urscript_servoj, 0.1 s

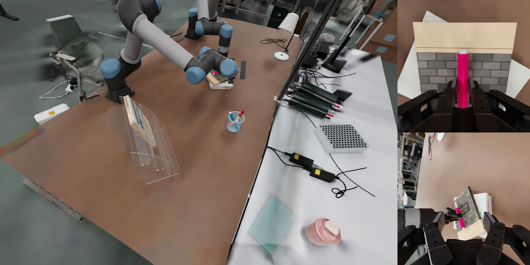R joints -181 -61 82 -100 -36 -29, 645 -207 236, -11 81 -57, 32 -51 -80, 59. L joints -238 -50 74 -114 -90 63, 505 -13 91, 0 0 -100, -86 50 1, 15. Camera 861 -1165 856, -23 57 -79, 89 45 7
servoj([-3.1532, -1.0595, 1.4377, -1.7462, -0.6223, -0.4975]) # right
rq_move(78) # right
servoj([-4.1516, -0.8643, 1.2833, -1.9870, -1.5706, 1.0916]) # left
rq_move(210) # left

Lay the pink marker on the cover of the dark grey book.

servoj([-4.1516, -0.8609, 1.2821, -1.9863, -1.5698, 1.0920]) # left
rq_move(255) # left
